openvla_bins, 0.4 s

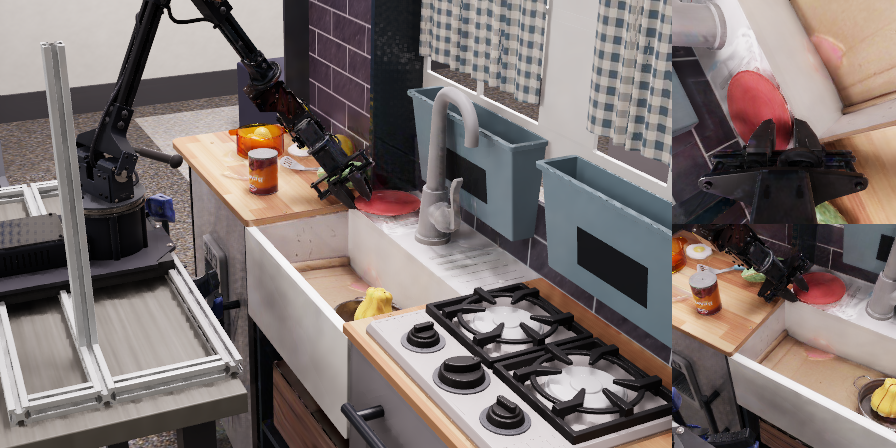R 30 -43 1426, 61 76 21, -77 52 37, 19. Camera 697, 0 -91 -41

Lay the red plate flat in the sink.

133 127 127 128 128 127 0
